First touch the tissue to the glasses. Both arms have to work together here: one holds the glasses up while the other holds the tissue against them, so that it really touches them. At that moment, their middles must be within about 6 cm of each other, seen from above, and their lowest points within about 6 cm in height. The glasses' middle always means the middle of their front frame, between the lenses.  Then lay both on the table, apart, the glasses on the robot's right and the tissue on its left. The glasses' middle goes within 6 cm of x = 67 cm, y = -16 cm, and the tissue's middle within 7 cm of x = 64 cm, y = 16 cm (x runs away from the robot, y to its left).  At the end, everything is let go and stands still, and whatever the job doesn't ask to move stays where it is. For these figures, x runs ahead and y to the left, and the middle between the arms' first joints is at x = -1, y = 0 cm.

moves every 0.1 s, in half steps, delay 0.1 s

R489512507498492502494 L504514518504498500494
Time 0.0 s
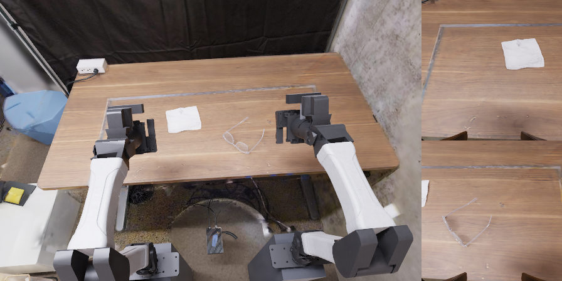C557 R562668365490571570599502512074 L439668357494571570599499510072

R479524512498482504494 L506526537510498501494
R459548524495466506491 L511556569518494504488
R443574533491452507500 L517590594520492504500
R430598537485442509490 L519614610522488504489
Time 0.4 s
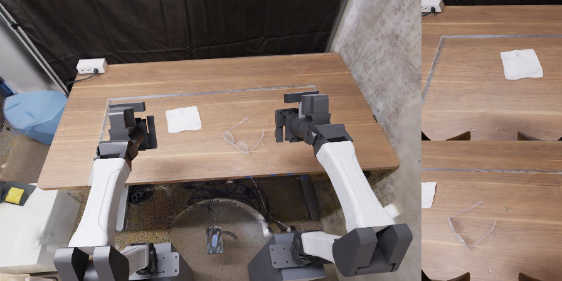C557 R559668367483569571598504519061 L441668363493565576600499510060

R426612533483438510500 L515614620526486504500
R425614527483434510490 L510600622534484505489
R425610523487434511500 L510586626540484506495
R426606521487432511491 L512584624542484504489
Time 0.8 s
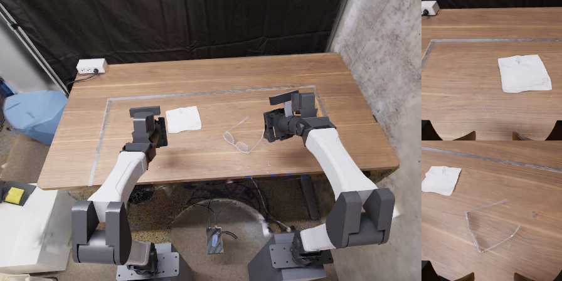C557 R550681374462572559589510544050 L445687379489558581599501513045

R424602521489432513500 L513586620542484504500
R430588519491436513500 L510582603538484504500
R436568522497442514500 L506574587534486503500
R450546517501454512500 L502552562528488503500
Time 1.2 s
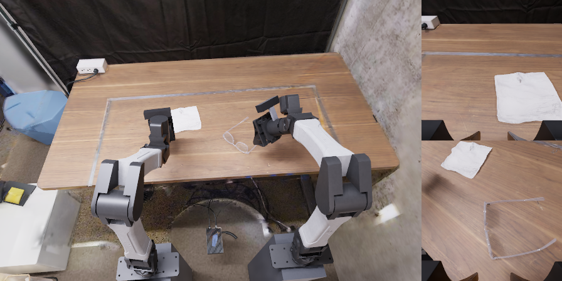C557 R542696378444573539572520566043 L448701397484543589598501517037

R461536510501464510500 L500532546524490500500
R472526499499476506500 L497508530518492500500
R478520494498484504500 L498500520512494499500
R485518490496490502500 L499502512506496501500
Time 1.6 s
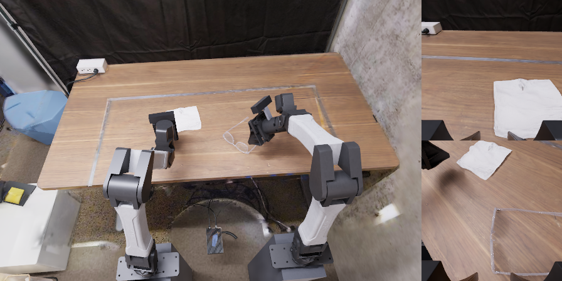C557 R538699381436570532561521576043 L448706403481534592598500520037

R487518493496492502500 L499514506
R489520493494494501500 L498522500
R489520493494494501500 L498528498
R491518493494494501500 L498528496
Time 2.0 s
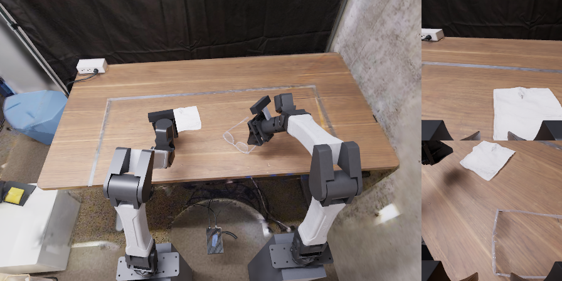C557 R537700381435570531559521578043 L448704404480531593598499521037

R495514493 L500520496
R499506494 L500510498
R500502496
R500500496
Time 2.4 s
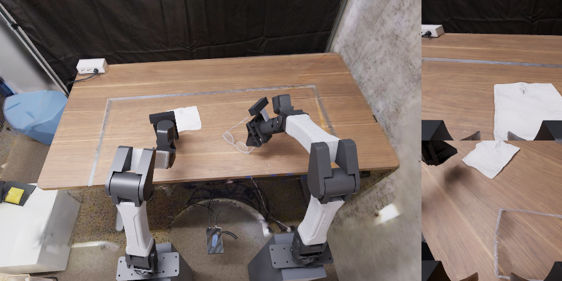C557 R536702380434570528557522579043 L448707404479532592598500522037

R502500496
R502502496
R503502494
R503504494
R503502494
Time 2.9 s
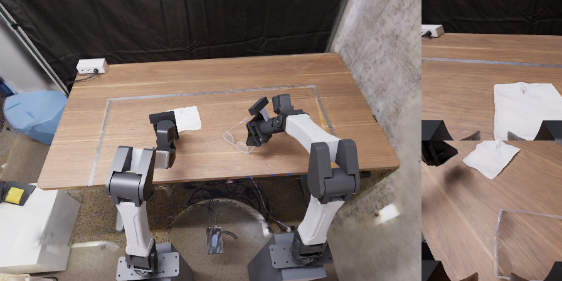C557 R536701380434570528557522579043 L448707404479532592598500522037

R502502496
hold
hold
hold
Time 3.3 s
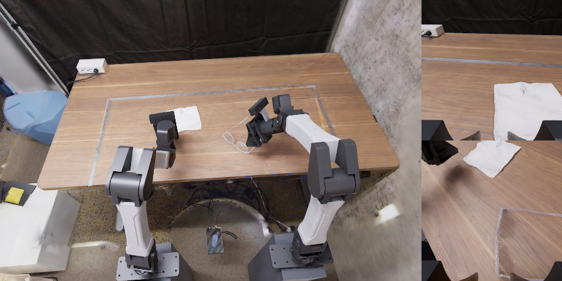C557 R536702380434570527557523579043 L448707404479533592598500522037

hold
R497506506 L499502508
R491512511 L500506518
R484526521 L501514532
R477536528 L502518542
R473544530 L502530538
R475544530508500501500 L501540530
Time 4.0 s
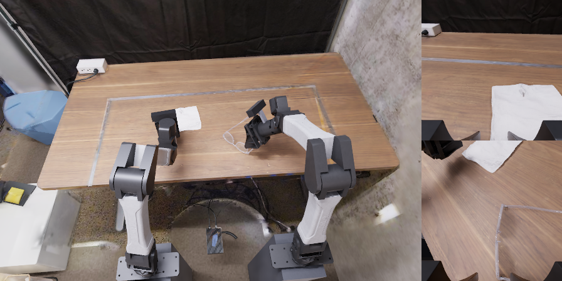C557 R535707380434571524556526579043 L449710409479533592598500522037

R481538526512502501500 L500542516
R488538521510504501500 L499536510
R493536511508504499500 L499520508
R493536505504504498500 L499508508
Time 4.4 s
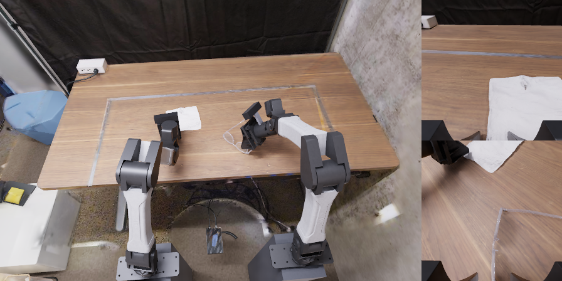C557 R532711383433570525555524580043 L449718411479534592598501522037

R496530502 L500508504
R498522502 L498508502
R500518502502506498500 L498508500
R500518500 L498508500
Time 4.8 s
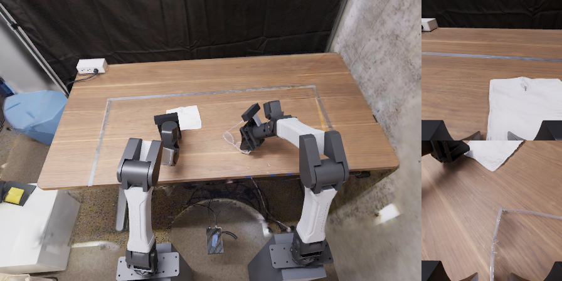C557 R532713383433570525555523581043 L449718412479532593598500522037

R500520500 L498508500
R500518500 L498508500
R502514500 L498508500
R502508504 L498508498
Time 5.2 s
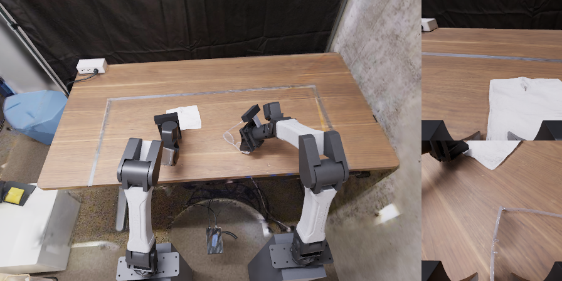C557 R531715383433570526555523580043 L449718412479531593598500522037

R504506504 L498508498
R502502502 L498506498
L496506498
R500502496 L496506498
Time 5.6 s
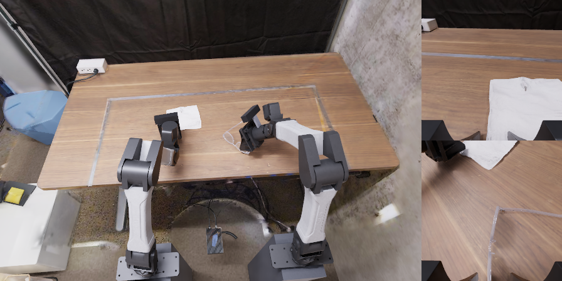C557 R532715383434570528557522579043 L449718412479531593598500522037

L498506498
L498506496
L500506496
L500506496
R500502498498498500460 L500506496498500500463
R500502498498498500460 L500506496498500500463
R500502498498498500470 L500506496498500500476
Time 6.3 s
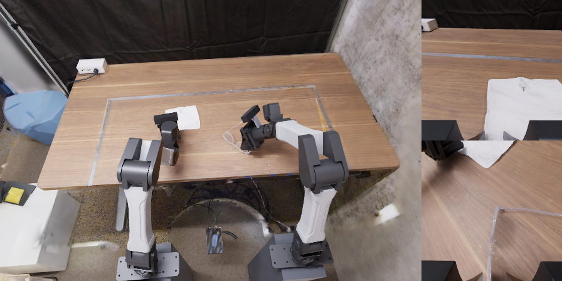C557 R532715383434570528557522579019 L448718412479531593598499522016

R500498498500498500491 L502506496498500500494
R500498498500500500494 L502506496498500500494
R500498498500500500494 L502506496498500500494
R500498498500500500494 L502506496
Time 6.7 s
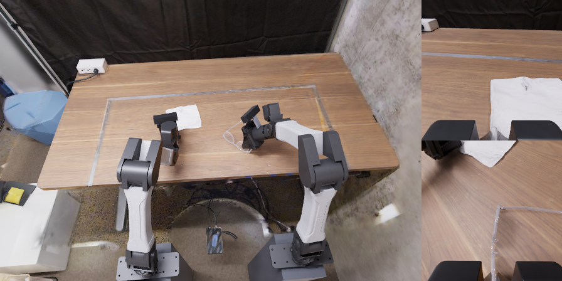C557 R532716383434570528557522579006 L448718412479531593597499522007

L502506496
L502506496
L502506496
L502504496
L502506496
L502506496
L500504496
L500504496
L498504496
L500504496
L498504496
L500504496
L498504496
R498488500502502502494 L502490496496504500494
R498478502504502504494 L506474497496510502494
R491462509507506509494 L516440498494520501494
R484444521511510513494 L526408497492530501494
R474430536516512518494 L540362498492542501494
R465420551522514520494 L548318505498550502494
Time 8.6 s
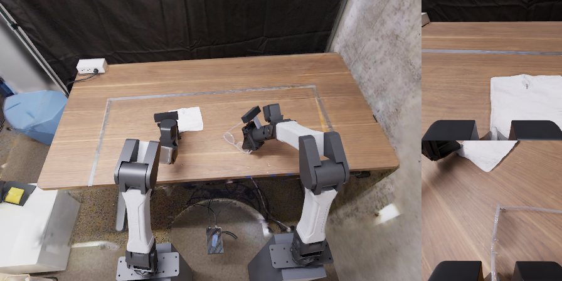C557 R531715382434570528559525577006 L451717410486540591599501515007

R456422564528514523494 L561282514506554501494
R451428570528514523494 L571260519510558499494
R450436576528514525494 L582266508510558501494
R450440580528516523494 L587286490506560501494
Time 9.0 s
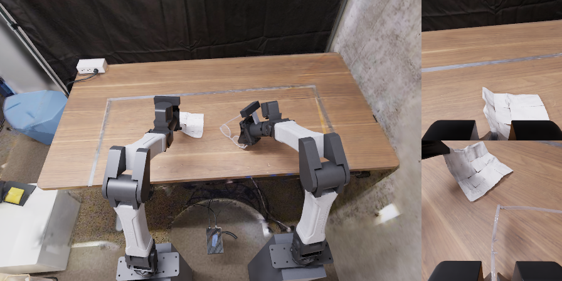C557 R526709386431563536562525575006 L459696411507547588600500492007

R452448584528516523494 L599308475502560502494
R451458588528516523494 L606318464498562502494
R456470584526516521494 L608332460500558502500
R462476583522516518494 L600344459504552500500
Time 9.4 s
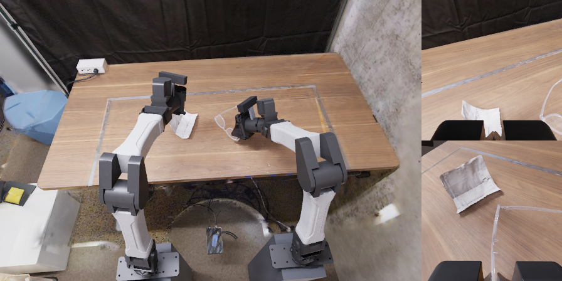C557 R519706393428554544564524573006 L472673410529551581594498467000

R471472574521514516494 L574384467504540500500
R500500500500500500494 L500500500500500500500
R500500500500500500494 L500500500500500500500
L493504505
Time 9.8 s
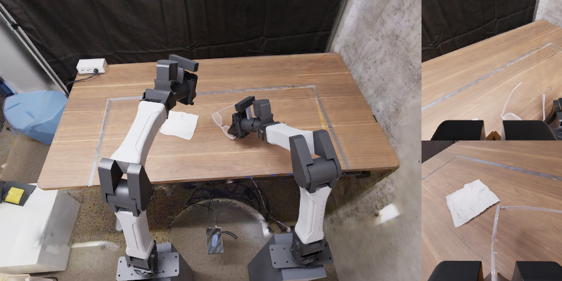C557 R516708396428551547565526571006 L482662406542553574588496452000

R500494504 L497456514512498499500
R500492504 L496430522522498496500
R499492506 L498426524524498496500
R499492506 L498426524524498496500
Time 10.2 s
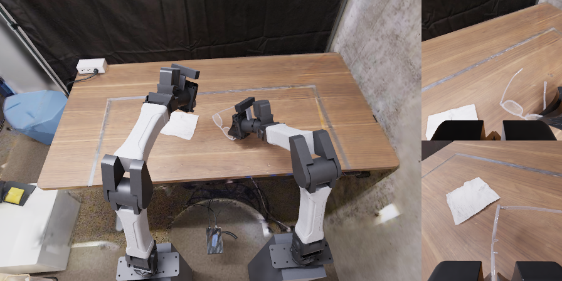C557 R516708395428552547565526571006 L482669404541559569588494453000

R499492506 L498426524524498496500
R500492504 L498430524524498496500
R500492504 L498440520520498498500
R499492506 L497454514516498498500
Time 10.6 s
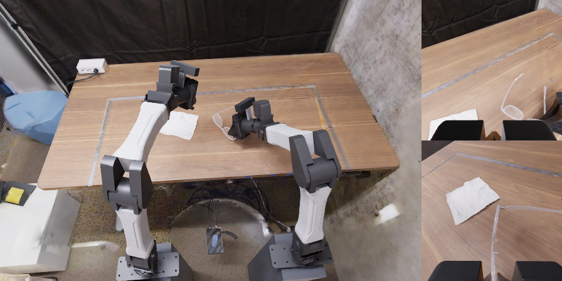C557 R516708395428552547565526571006 L482665406542556572588495453000

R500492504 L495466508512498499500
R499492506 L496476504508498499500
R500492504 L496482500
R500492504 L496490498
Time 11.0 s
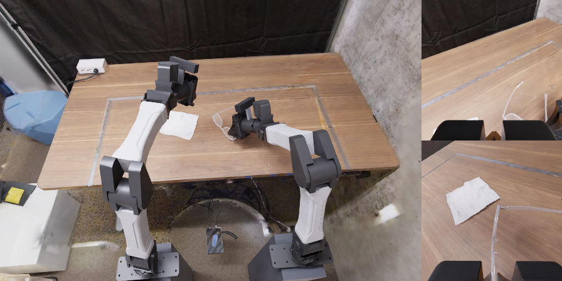C557 R516708395428552547565526571006 L482661407542551575588496453000

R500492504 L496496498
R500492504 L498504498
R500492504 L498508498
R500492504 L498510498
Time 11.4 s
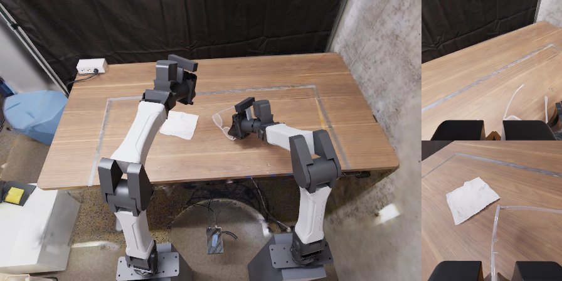C557 R516708395428552547565526571006 L482659407542550576588497453000

R500492504 L500510498
R500494504 L500508498
R500494504 L484526498500498500500
R500492504 L466542499502496500500
R500494504 L436576498504490498500
R500494504 L413596502508488497500
R500494504 L405602507512486497524
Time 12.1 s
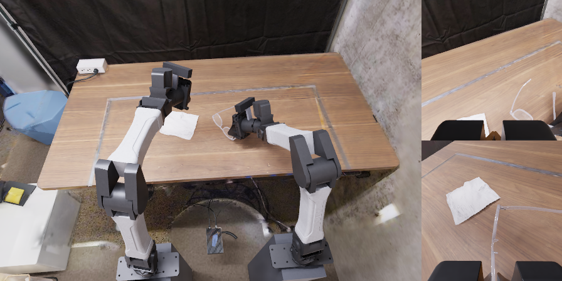C557 R516708395428552547565526571006 L475667406538550578591497458000

R500494504 L408596513518488496524
R500494504 L418584516525492494528
R498494504 L424576517529494495507
R498496502 L428578519529496495512
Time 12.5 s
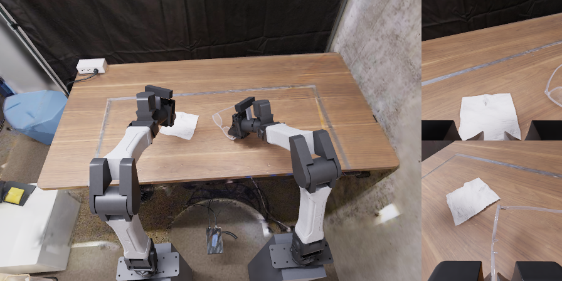C557 R516708396428552547565526571006 L456687404528549583595497470029

L428588521527496495508
L438598520520498496505
L449610511515500495500
L471592505508504497500
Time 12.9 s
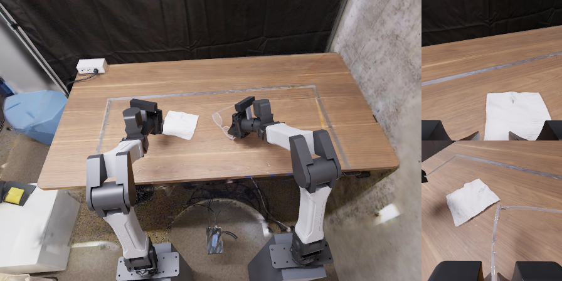C557 R516708396428551547565526571006 L440697406520538590598499478039

L488568503508506497500
L506540505506508497500
L514530501504510496500
L518536496498510496500
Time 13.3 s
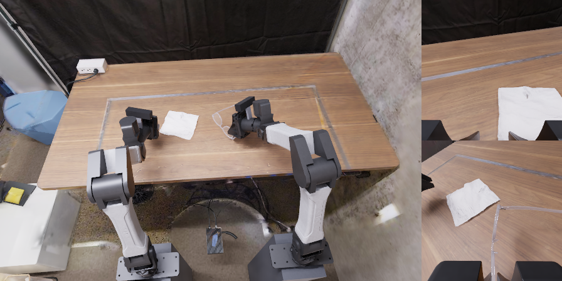C557 R516708396428551547565526571006 L435703407518532593598501481039

L519544492492510495500
L517552488490508495500
L517554488488508495500
L515548487490508495500
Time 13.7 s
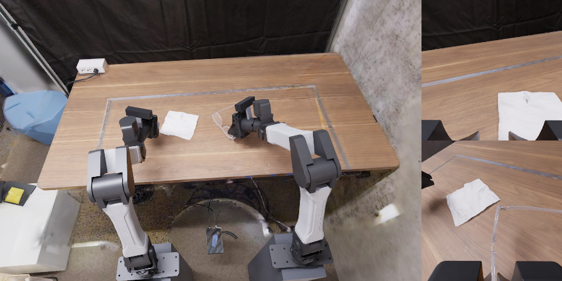C557 R516708396428551547565526571006 L436703408519530593598501480039

L511534489492506497500
L509512495
hold
L500496502
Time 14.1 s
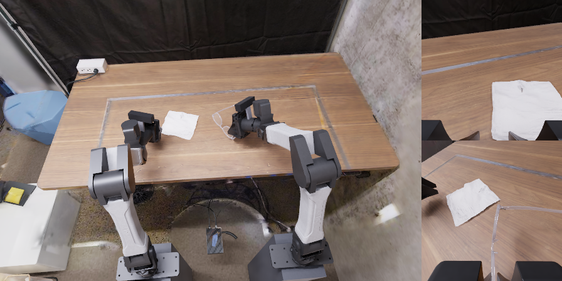C557 R516708396428551547565526571006 L437709406523534591597498477039

L500496502
L500496502
L500496502
L500496502
L500496502
L500496502
L500496502
L500496502
L503498510
L506498519
L509504535
L511510551502496500500
L511526551
L510538543502494500500
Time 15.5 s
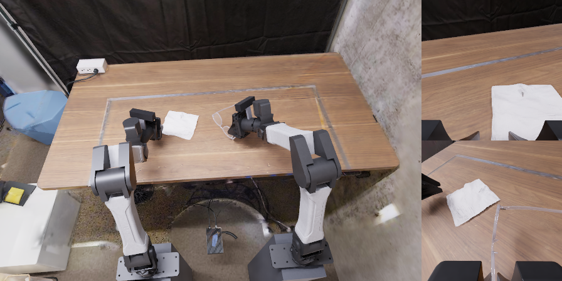C557 R516707396428551547565526571006 L439710410524533591597498475039

L501542528502494500500
L494538522504492500500
L490520519506492501500
L490506519508492501500
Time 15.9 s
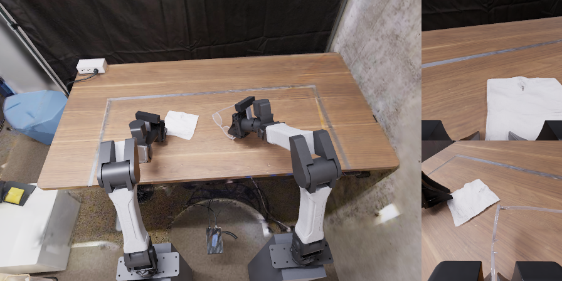C557 R516707396428551547565526571006 L441718413524534591597497475039

L490502517504494500500
L493502513502494500500
L493502511500494500500
L493502511500494502500
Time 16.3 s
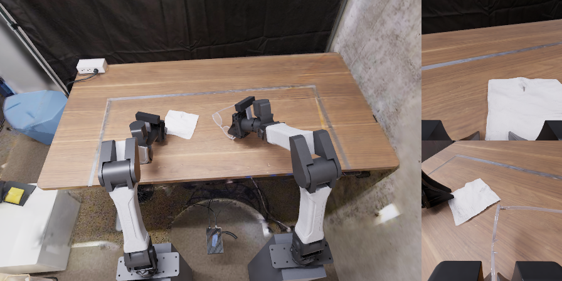C557 R516707396428551547565526571006 L440718413524532591597498475039

L493502511500494502500
L493502511500494502500
L493504509
L497504506
L500504502
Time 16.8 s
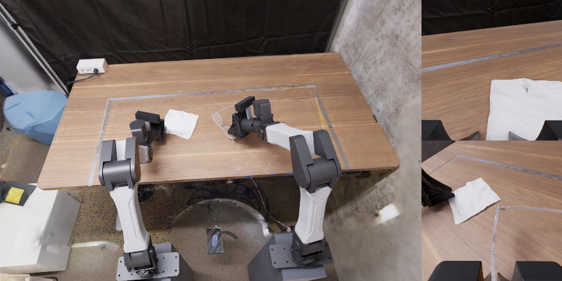C557 R516707396428551547565526571006 L439718415522532592597499477039

L500504500
L500504498
L500504498
L500504498
L500504498
hold
hold
L500504498
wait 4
L500504498500500498461
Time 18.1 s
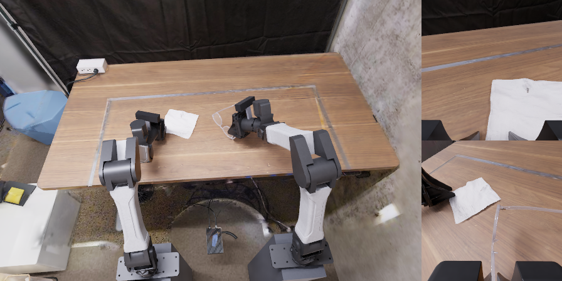C557 R516707396428551547565526571006 L439718415521532592598499478039

L500502498500500500461
L500502498500500500475
L500504498498500500494
L500502498500500500494
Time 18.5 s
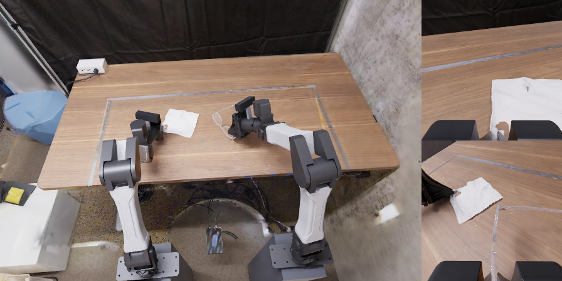C557 R516707396428551547565526571006 L439718415521532592598499478007

L500502498500500500494
L500502498
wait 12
R500498500 L502494498
R500498500 L504488498498502500494
R500494502502500500494 L508472497498504500494
R500490504504502502494 L514456497496506502494
R499486506 L522432496494510501494
R499486508 L530408497494512501494
R499490508504502502494 L542378502496516504494
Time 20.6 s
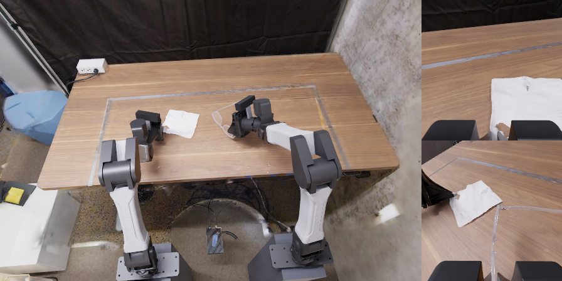C557 R516706397428550548565525572006 L440718414522536591597497478007

R497490508 L547350509502518504494
R497488510 L553332509505520507494
R497488512504504502494 L556330503507522507494
R497484514504504502494 L561342496503522506494
